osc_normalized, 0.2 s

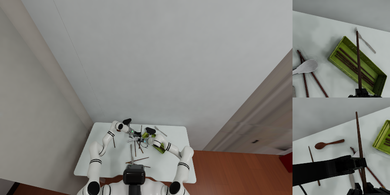R 420 5 201, 35 46 -82, -5 -86 -50, 16. L 468 4 207, 15 -50 -85, -5 -86 50, 5. Camera -73 -64 1306, 70 1 -72, 1 -100 0

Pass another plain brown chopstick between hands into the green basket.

[-0.001, -0.002, -0.001, -0.004, 0.009, 0.000, 1.00, -0.003, -0.002, -0.001, -0.002, 0.004, 0.000, 1.00]
